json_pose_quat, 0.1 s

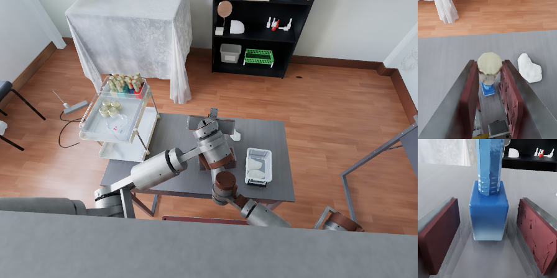R 541 7 21, 95 12 -30, 13 -99 0, 45. L 538 8 160, 66 -6 -75, -10 -100 0, 16. Base. Head 3 58. Camera 61 2 790, 53 3 -85, 6 -100 0
{"right": {"position": [0.541, 0.007, 0.021], "rotation": [0.038, -0.805, -0.053, -0.590], "gripper": 0.045}, "left": {"position": [0.538, 0.008, 0.160], "rotation": [0.017, 0.935, -0.044, 0.352], "gripper": 0.016}, "base": [0.000, 0.000, 0.000], "head": [0.052, 1.012]}

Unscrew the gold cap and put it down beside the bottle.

{"right": {"position": [0.540, 0.010, 0.026], "rotation": [0.040, -0.803, -0.055, -0.592]}, "left": {"position": [0.538, 0.008, 0.162], "rotation": [0.018, 0.935, -0.045, 0.352], "gripper": 0.008}, "head": [0.051, 1.011]}
